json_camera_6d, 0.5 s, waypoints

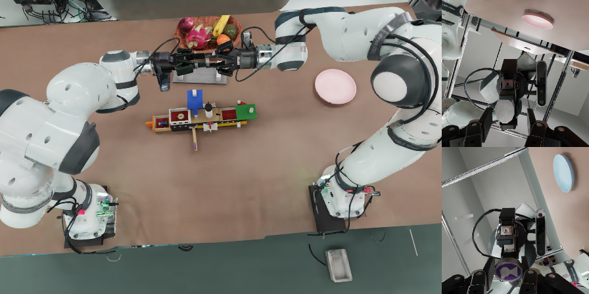R -45 -313 943, -100 9 -4, 2 64 77, 35. L -67 -319 942, 100 -9 3, -8 -76 64, 45. Camera 1121, -1 -34 -94
{"right": {"position": [-0.045, -0.313, 0.943], "rotation": [-0.093, -0.764, 0.638, 0.022, 0.639, 0.769], "gripper": 0.035}, "left": {"position": [-0.067, -0.319, 0.942], "rotation": [0.034, 0.641, 0.766, -0.082, -0.762, 0.642], "gripper": 0.045}}

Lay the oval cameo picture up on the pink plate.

{"right": {"position": [0.060, -0.322, 0.958], "rotation": [-0.046, -0.767, 0.640, 0.086, 0.635, 0.767], "gripper": 0.000}, "left": {"position": [-0.137, -0.310, 0.939], "rotation": [0.030, 0.641, 0.767, -0.078, -0.764, 0.641], "gripper": 0.044}}
